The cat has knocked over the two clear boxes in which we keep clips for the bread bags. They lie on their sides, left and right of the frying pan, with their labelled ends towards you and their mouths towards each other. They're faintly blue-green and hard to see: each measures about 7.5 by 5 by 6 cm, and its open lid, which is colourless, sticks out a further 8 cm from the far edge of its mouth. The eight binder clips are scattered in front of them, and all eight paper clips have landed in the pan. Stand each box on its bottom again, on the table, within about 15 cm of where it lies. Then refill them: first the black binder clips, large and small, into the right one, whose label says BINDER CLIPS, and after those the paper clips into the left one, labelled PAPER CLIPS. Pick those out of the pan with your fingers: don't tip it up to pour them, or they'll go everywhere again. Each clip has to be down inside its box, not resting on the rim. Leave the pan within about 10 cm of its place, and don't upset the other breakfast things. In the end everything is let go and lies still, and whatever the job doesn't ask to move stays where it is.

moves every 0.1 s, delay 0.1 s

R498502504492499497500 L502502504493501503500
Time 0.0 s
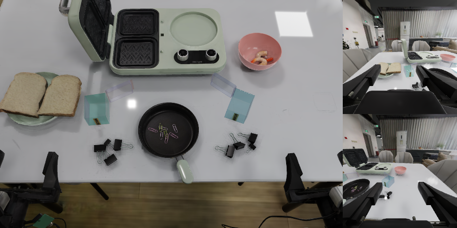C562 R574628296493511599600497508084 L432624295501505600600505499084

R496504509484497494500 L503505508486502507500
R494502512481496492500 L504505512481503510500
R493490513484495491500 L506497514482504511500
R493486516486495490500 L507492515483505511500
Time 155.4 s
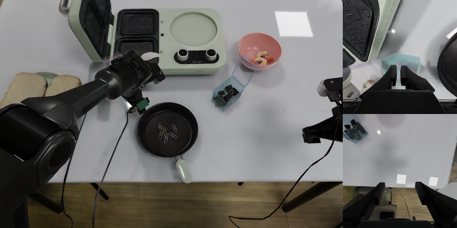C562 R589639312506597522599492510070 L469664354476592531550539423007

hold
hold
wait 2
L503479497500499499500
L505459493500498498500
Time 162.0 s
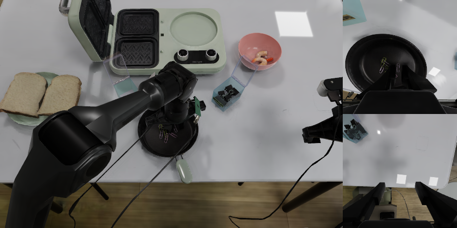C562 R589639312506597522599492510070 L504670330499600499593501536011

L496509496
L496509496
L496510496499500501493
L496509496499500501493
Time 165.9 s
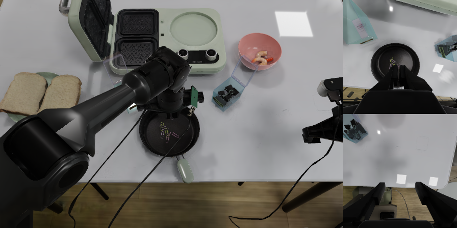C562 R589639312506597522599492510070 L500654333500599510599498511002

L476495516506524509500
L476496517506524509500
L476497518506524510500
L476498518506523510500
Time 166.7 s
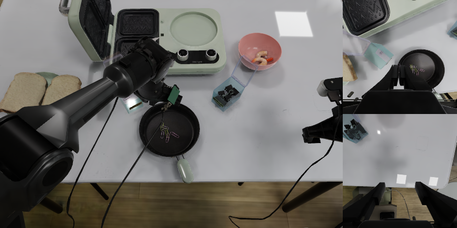C562 R589639312506597522599492510070 L485651342489597520590518462002

L475501520503524513500
L475501520503523513500
L475501521503523513500
L475502521502523513500
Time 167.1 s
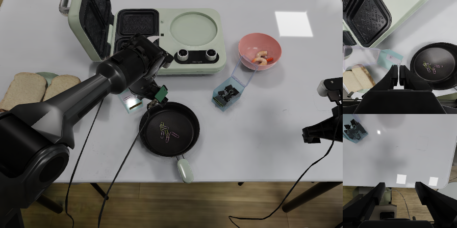C562 R589639312506597522599492510070 L478650346483595525575529441002

L477502519502523514500
L479502518501523515500
L484503515501516511500
L487504513501509506500
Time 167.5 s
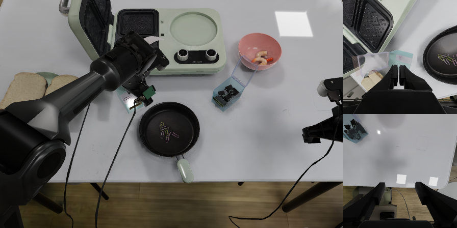C562 R589639312506597522599492510070 L472649350477593529556537426002

L491508511502504503500
L494511510502503502500
L495518509502502502500
L494525509501502502500
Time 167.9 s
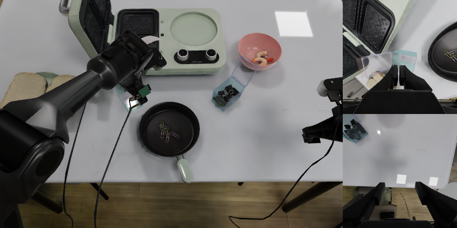C562 R589639312506597522599492510070 L470650352477593530554538425002

L494529509
L494528509
L495523508
L495519508
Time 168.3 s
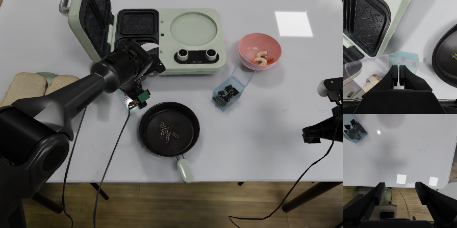C562 R589639312506597522599492510070 L469658353477593529553537424002

L495516507
L495516507
L495515506
L496515506
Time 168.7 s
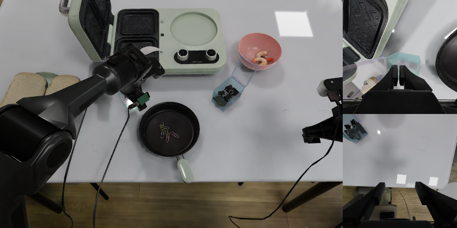C562 R589639312506597522599492510070 L469661354477593530553538424002

L496513506
L498510504
L499508502
L498506502
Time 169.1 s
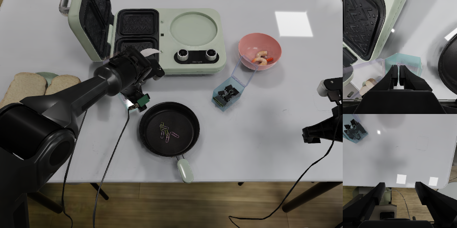C562 R589639312506597522599492510070 L468662354477593530554538424002

L498506503
L498506504
L498505504
L498505503
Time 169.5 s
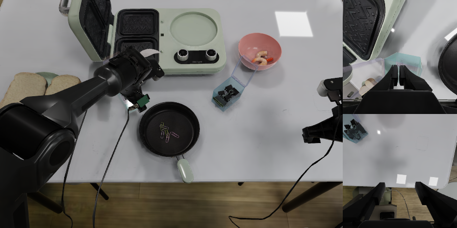C562 R589639312506597522599492510070 L468663354476592530553538425002

L499505503
L499504501
L500502501
L500501500
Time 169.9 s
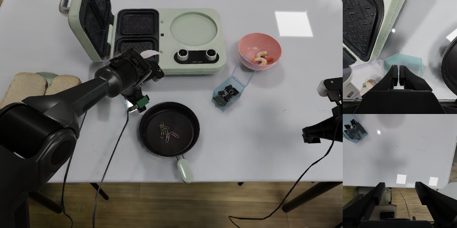C562 R589639312506597522599492510070 L468664355476592531552539424002

hold
hold
hold
L500500500500500500507
L500500500500500500507
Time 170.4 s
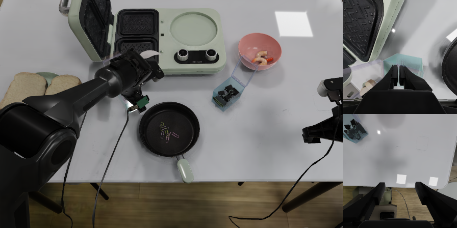C562 R589639312506597522599492510070 L468664355476592531552539424004

hold
hold
hold
hold
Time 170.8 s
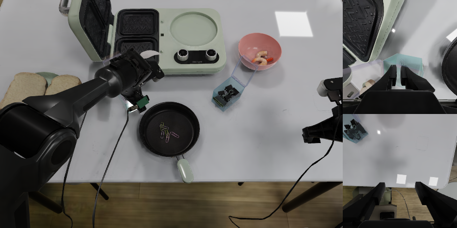C562 R589639312506597522599492510070 L468664355476592531552539424007

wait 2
L503478496
L506456492
L514452486498507498500
L522456481496514496500
L529474475493519496519
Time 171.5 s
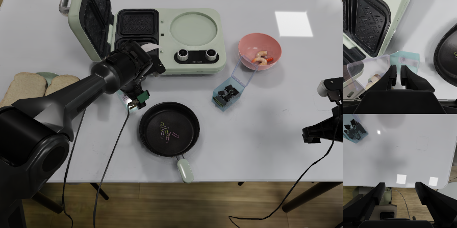C562 R589639312506597522599492510070 L471653352478593531548538421007

L534485472491521497519
L536491470491522497508
L537493469491523497500
L536495469491523496500
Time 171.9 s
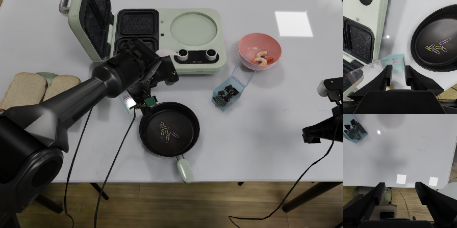C562 R589639312506597522599492510070 L481650344488595527528529409026

L535497468490522497500
L534502468489522497500
L533506469488522497500
L532510472488520497500
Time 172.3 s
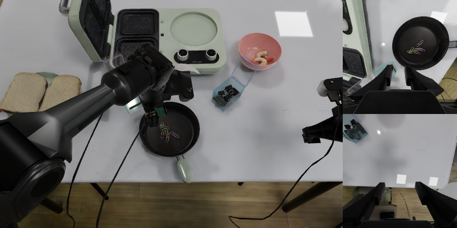C562 R589639312506597522599492510070 L491650335495598520504520402026

L528513476489517498500
L524514479490514498500
L517508485493509498500
L515506487493507497500
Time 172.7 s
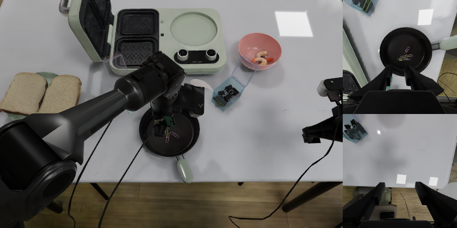C562 R589639312506597522599492510070 L497655330498599512488512401026

L514506488493507497500
L514506488493507497500
L514506488494506498500
L513505488494505498500
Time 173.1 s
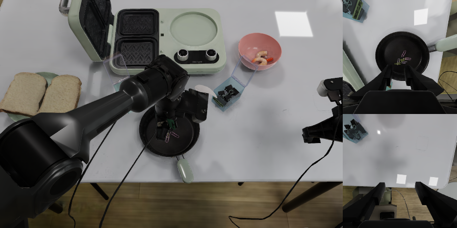C562 R589639312506597522599492510070 L500657329499600509481508402026

L513504488494504498500
L512504488494504498500
L512503488494504497500
L510501489494503497500
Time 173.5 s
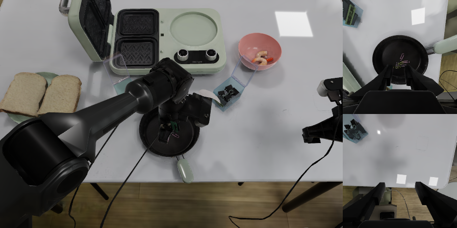C562 R589639312506597522599492510070 L501659327499600506477506403026

L509499490495502497500
L508498492496501498500
L507498492496500498500
L507498492496500498500
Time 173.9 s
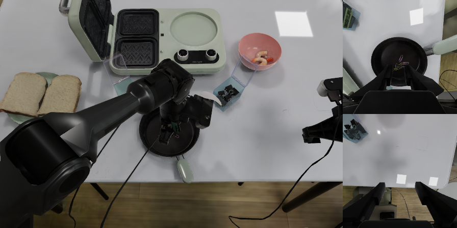C562 R589639312506597522599492510070 L502660327500600506475505403026

L506498492496500498500
L505498493497500498500
L504499495
L502499498
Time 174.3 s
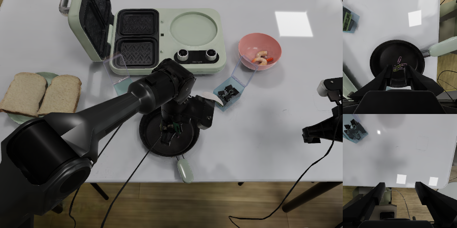C562 R589639312506597522599492510070 L503659325501600503475503403026

hold
hold
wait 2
L501511500498500502492
L502520500497499503492
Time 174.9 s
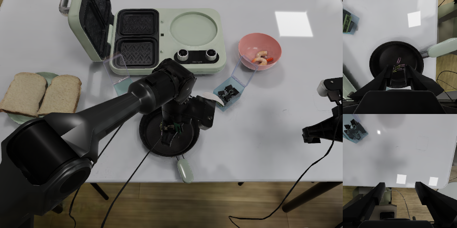C562 R589639312506597522599492510070 L504660325501600502475502403022

L502523500497499503500
L501522499498499502500
L501518500
L502515501
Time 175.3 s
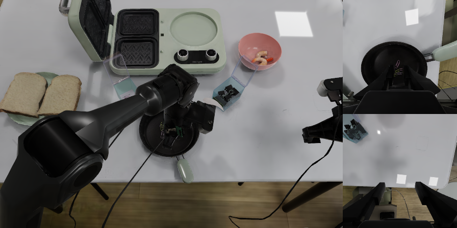C562 R589639312506597522599492510070 L504667324498600498475498403019

L501514500
L500512499
L500509499
L499506498
